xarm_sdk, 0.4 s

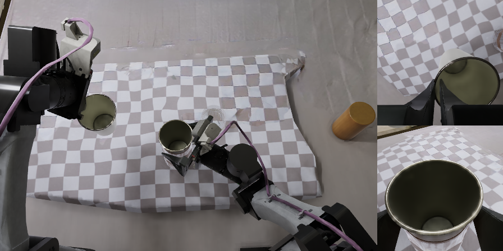R 293 11 112, 55 84 0, 84 -55 -1, 86. L 328 200 263, 53 -15 -83, -40 -91 -9, 6. Camera 7 -23 855, 40 0 -92, -5 -100 -2
right.set_servo_cartesian([292.8, 10.8, 112.3, -52.2, -89.6, -71.1])
right.set_gripper_position(844)
left.set_servo_cartesian([328.3, 200.3, 262.9, -173.7, -33.1, -27.0])
left.set_gripper_position(54)

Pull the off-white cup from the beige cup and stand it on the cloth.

right.set_servo_cartesian([293.6, 14.9, 116.8, -22.2, -89.1, -100.9])
right.set_gripper_position(850)
left.set_servo_cartesian([329.7, 243.8, 227.6, -176.6, -29.7, -25.1])
left.set_gripper_position(0)
